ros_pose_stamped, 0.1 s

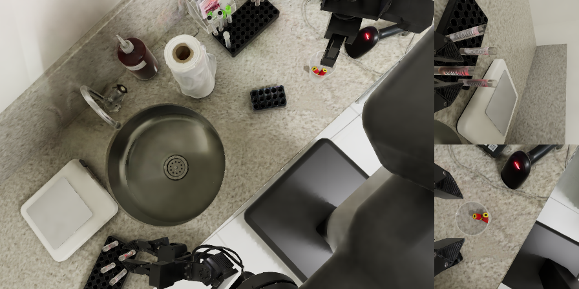R 266 -196 162, 0 0 -100, -50 86 0, 55. L 250 497 57, 67 66 -34, 71 -71 1, 29. Camera 139 145 873, 20 -1 -98, -67 -73 -13
right_pose: {position: {x: 0.2656, y: -0.1959, z: 0.1624}, orientation: {x: -0.261, y: 0.965, z: 0.000, w: 0.000}}
right_gripper: {position: 0.0548}
left_pose: {position: {x: 0.2495, y: 0.4965, z: 0.0568}, orientation: {x: -0.754, y: -0.315, z: -0.533, w: 0.218}}
left_gripper: {position: 0.0293}

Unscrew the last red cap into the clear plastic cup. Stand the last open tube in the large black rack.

right_pose: {position: {x: 0.2654, y: -0.1958, z: 0.1623}, orientation: {x: -0.260, y: 0.966, z: 0.000, w: 0.000}}
right_gripper: {position: 0.0553}
left_pose: {position: {x: 0.2439, y: 0.4897, z: 0.0609}, orientation: {x: -0.754, y: -0.315, z: -0.533, w: 0.219}}
left_gripper: {position: 0.0298}
